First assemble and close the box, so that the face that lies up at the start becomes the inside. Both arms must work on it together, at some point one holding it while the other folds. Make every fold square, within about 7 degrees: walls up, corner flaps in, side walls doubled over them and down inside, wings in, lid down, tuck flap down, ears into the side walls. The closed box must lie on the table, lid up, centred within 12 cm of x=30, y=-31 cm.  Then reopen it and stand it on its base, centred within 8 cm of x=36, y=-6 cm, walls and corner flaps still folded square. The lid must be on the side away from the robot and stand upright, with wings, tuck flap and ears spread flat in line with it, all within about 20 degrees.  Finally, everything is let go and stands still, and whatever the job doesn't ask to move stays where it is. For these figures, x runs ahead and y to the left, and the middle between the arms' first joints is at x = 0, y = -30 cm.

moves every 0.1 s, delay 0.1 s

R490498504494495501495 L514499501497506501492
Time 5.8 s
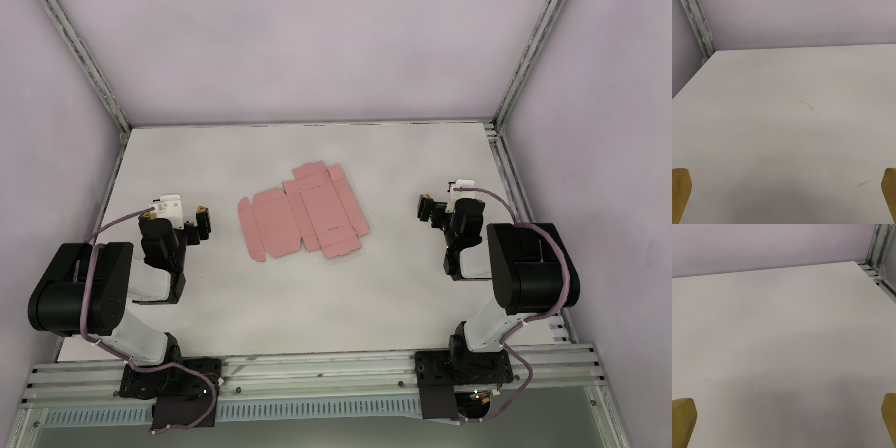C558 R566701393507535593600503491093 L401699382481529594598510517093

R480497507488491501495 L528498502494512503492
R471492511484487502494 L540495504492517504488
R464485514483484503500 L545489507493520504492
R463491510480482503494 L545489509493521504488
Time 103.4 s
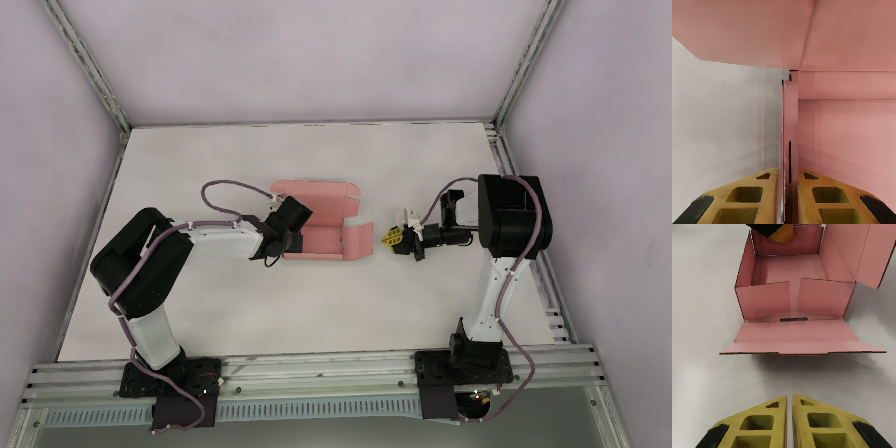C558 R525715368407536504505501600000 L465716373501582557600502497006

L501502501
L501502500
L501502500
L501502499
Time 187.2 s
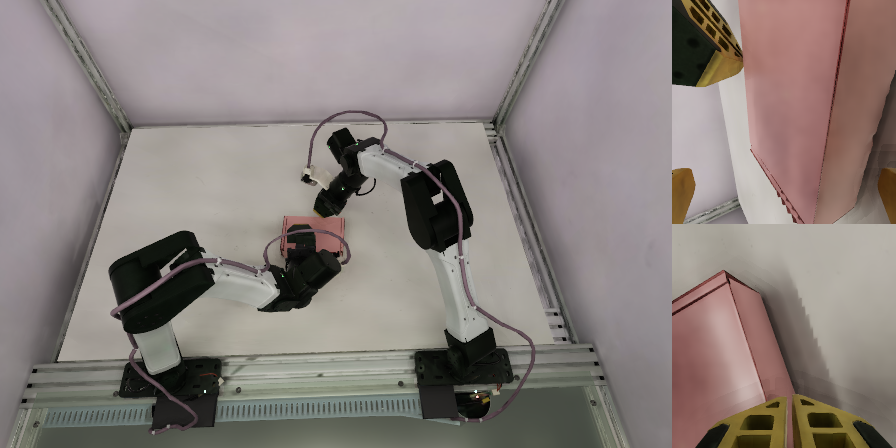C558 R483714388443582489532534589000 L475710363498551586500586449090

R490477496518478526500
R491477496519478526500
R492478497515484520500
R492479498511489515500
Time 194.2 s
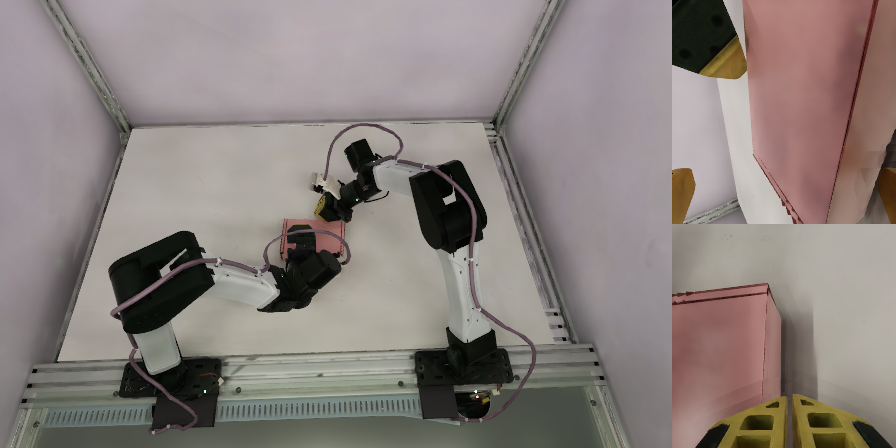C558 R482713387423563490502518598000 L476711363498551586500586449090

R501487481
R500490477
R498494478500503500500
R495497483 L499499502
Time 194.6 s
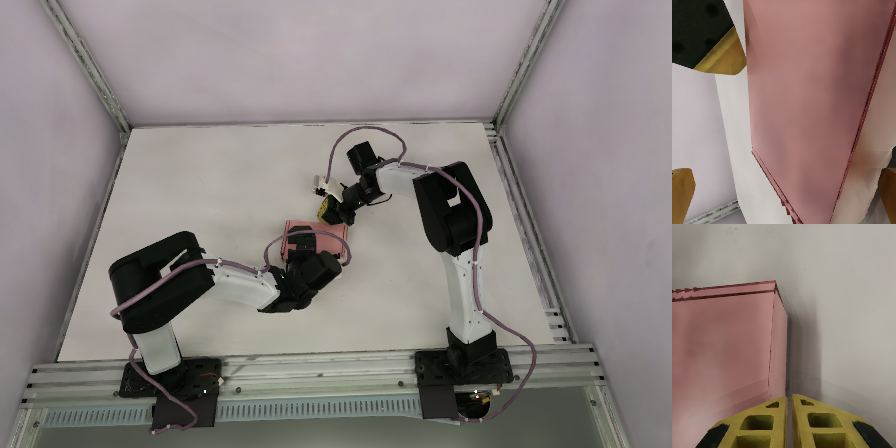C558 R485713384424565492505518598000 L476711362499552586499586448090

R494499485 L499498502
R493502486 L500498502
R493504486 L500498502
R493504486 L500498502
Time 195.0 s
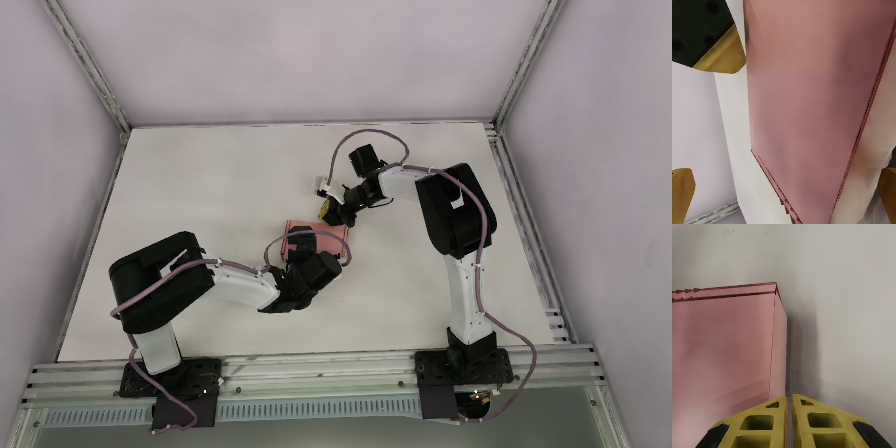C558 R485713384423564494507517598000 L476711362499552586499586448090

R493504486 L500498501
R494504488 L500498501
R494504490 L501498501
R494504493 L500498501
R494504495 L500498501
R494504498 L500498501
R494504500 L500498501
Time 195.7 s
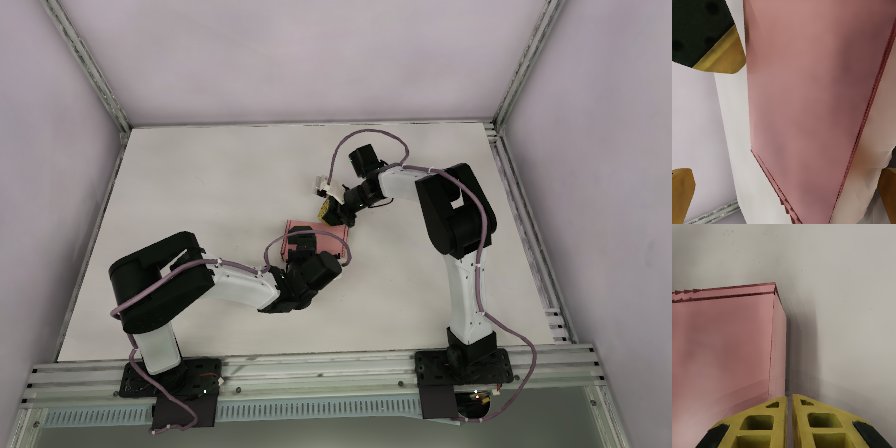C558 R485713384423564494507517598000 L476711362499552586499586448090

R495504499
R495503497 L500498501
R496502496 L500498501
R496502496
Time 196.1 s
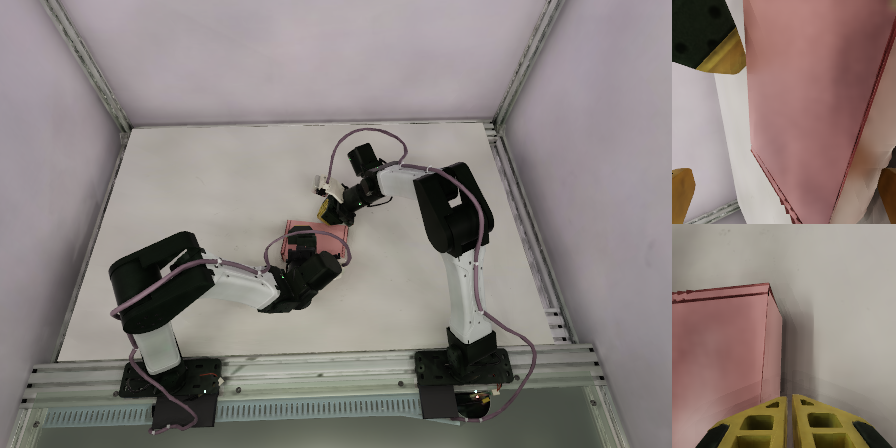C558 R484714385424564494507518598000 L476711362499552586499586448090

R495502496
R496502496
R496502496
R496502496
R495502496
R495502496
R496502496
R496495497
R496488497
R496483497
R495479497
R494479498501498503500 L502500497501504500500
R493479499502498504500 L504500493501508500500
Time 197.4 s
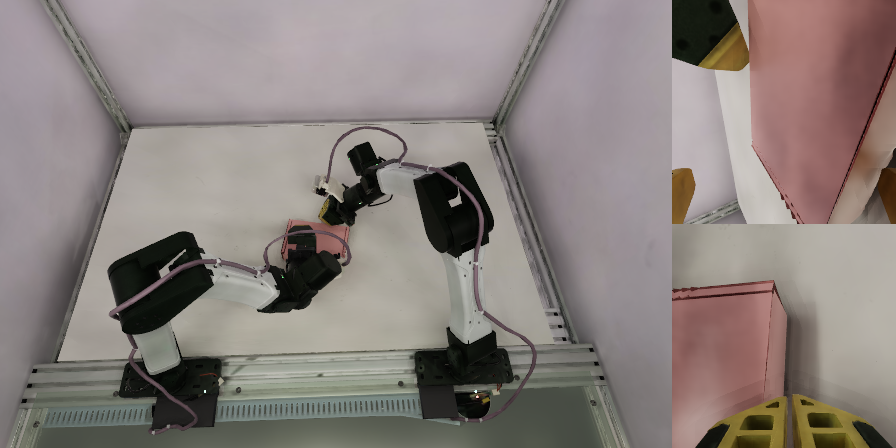C558 R485714384426567492508521598000 L476710362499551586500586449090

R493480495503500504500 L506501489501511500500
R493480491503502505500 L508502486500513501500
R493481491504502505500 L508506487498512502500
R493481489504502505500 L509508488497511502500
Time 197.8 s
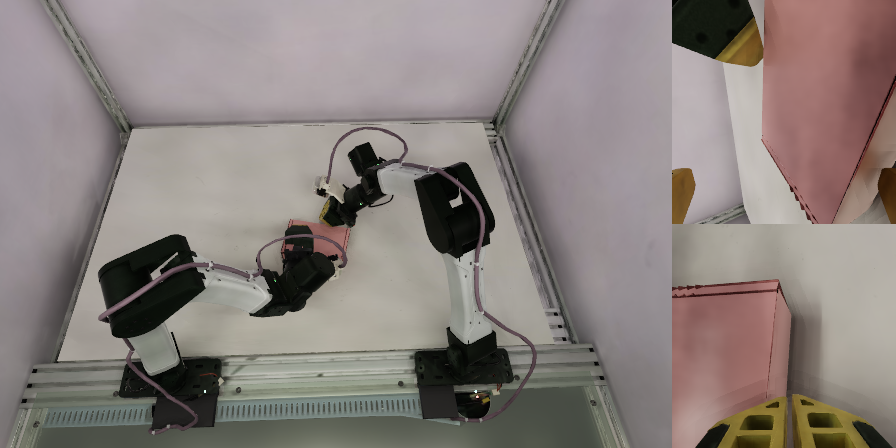C558 R486714383426567492509522597000 L475708361503548587499588452090

R492481491504502505500 L509509491497509502500
R492482489504503504500 L508509491497508502500
R491482489503502504500 L508509492497507501500
R490485490503501504500 L507509492497506501500
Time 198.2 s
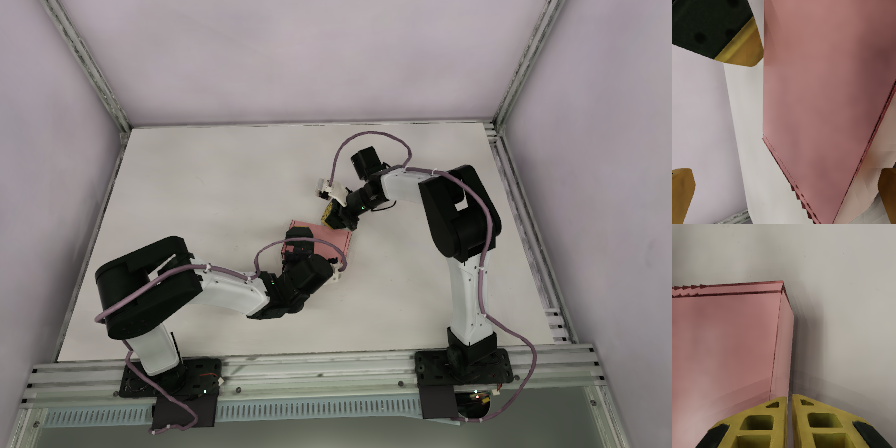C558 R487713381425566495512521597000 L476708361506548587496588452090

R489489492503500504500 L506508494497505500500
R489490493503500504500 L504507495497504501500
R489490493503499504500 L501507496497503502500
R489489493502499503500 L499506497498501502500
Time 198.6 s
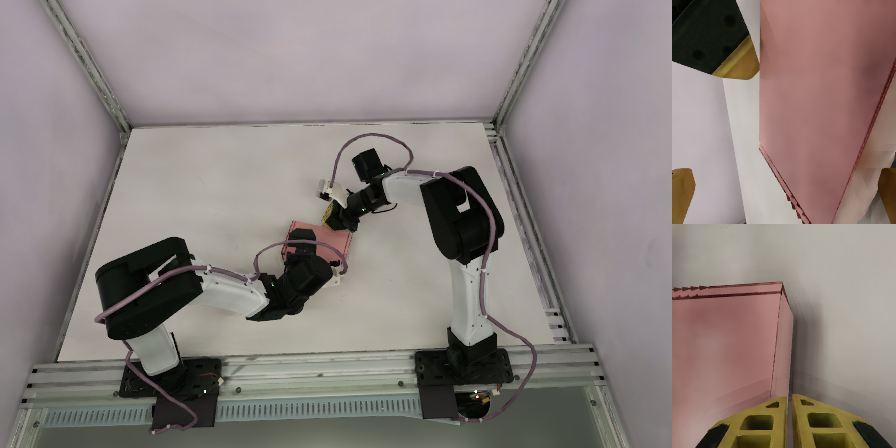C558 R487713381425566497514520597000 L478709360510549586495587451090

R489489492502499503500 L498505498
R489489492502499503500 L497504498
R489489492502498503500 L497504499
R490489494502498503500 L497504499
